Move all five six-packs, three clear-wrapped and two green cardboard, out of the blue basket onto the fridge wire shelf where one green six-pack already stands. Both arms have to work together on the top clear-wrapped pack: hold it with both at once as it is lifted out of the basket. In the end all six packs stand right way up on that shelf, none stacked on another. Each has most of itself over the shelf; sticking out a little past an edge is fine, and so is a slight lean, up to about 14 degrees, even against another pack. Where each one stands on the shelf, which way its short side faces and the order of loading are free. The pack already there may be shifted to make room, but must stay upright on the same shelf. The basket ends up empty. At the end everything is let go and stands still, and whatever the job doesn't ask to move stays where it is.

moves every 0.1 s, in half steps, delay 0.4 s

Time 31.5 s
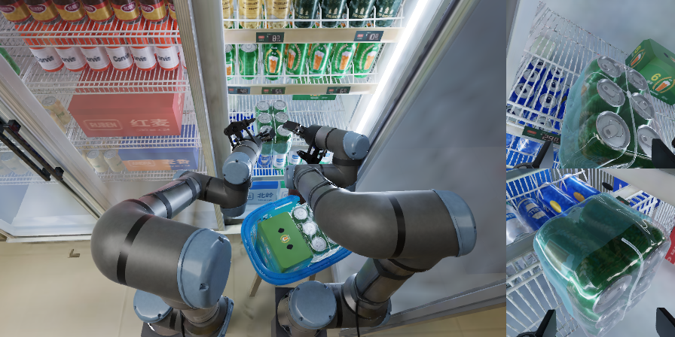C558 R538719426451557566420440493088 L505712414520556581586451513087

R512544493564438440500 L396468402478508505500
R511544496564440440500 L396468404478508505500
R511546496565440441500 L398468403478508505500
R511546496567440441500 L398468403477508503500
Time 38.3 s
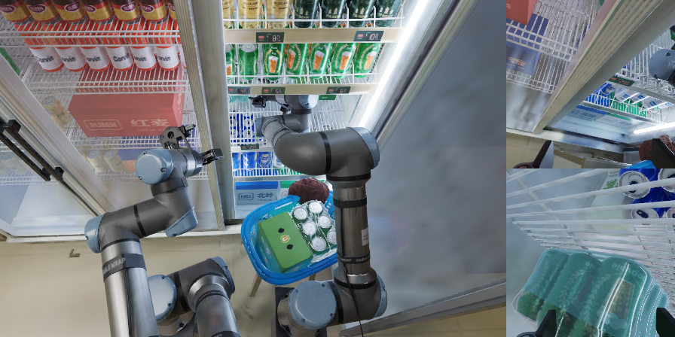C558 R503734497436545562455543422088 L466699377522579558590461519087

hold
hold
hold
hold
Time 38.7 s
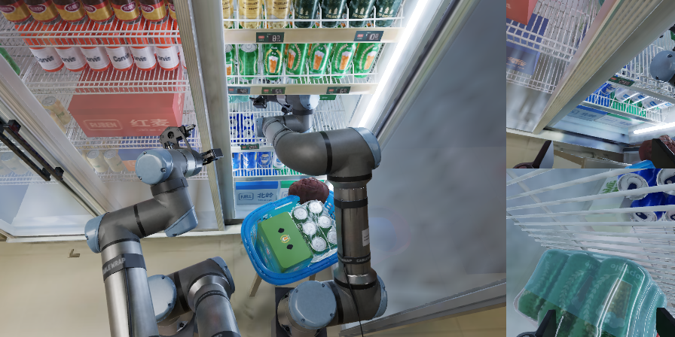C558 R504733496436545562455543422088 L466699377522579558590461519087

hold
R504500490
R509498479
R520496453503500501500 L500502500
R531492432
R546488400
R557482374 L499502498
R569478345503500501500
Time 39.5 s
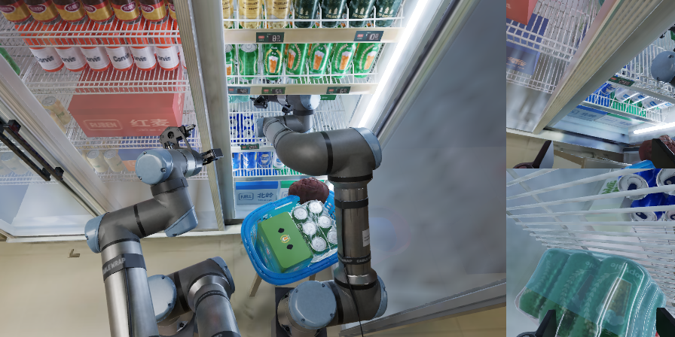C558 R505733495436545562455543422088 L466699377522579558590461519087

R578474324
R583472311 L499502498502502499500
R589470303
R589470298 L501502497
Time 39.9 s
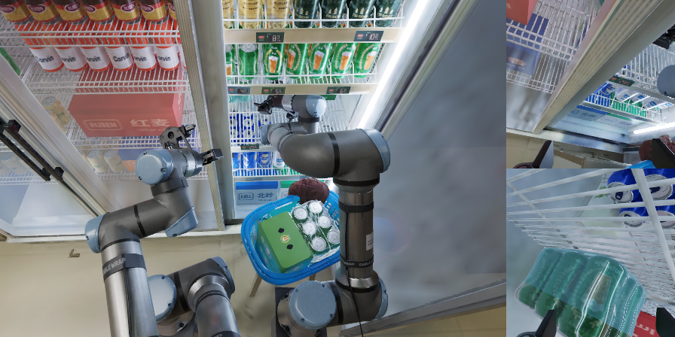C558 R509731484436544563454544423088 L466700377522579558590461519087

R590468295 L501504497
R590470295496502500500 L509506496
R590472295492502501500 L517510495499500498500
R591484297473508502500 L552526485495500498500
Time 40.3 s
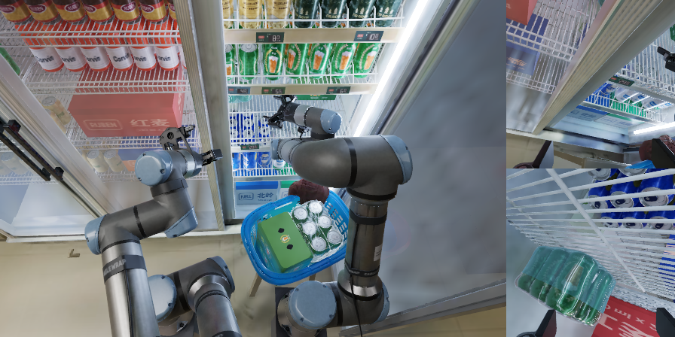C558 R519728463436543563454544423088 L466700377522578558590461518087

R591494297457514505500 L583542477492500497500
R585510310437520504500 L623564468488500496500
R578522324422526505500 L651578458483500496500
R571532340412530505500 L673588454481500497500
